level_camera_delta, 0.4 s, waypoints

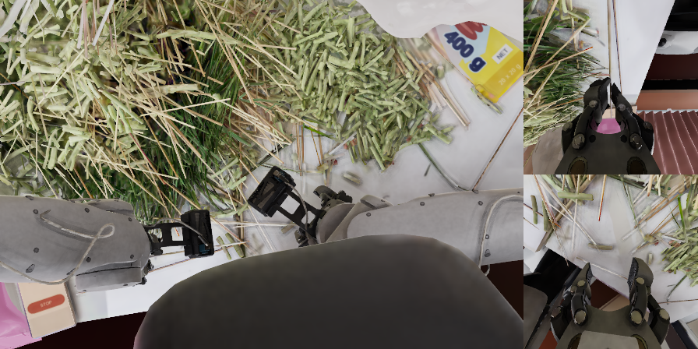R 84 975 93, -18 96 22, 60 -7 80, 66. L -188 971 29, -1 100 -2, 15 -2 -99, 1. Camera 1033, 0 99 17, 100 0 0

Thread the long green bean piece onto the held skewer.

R482507498495509502499 L500500500500500500499
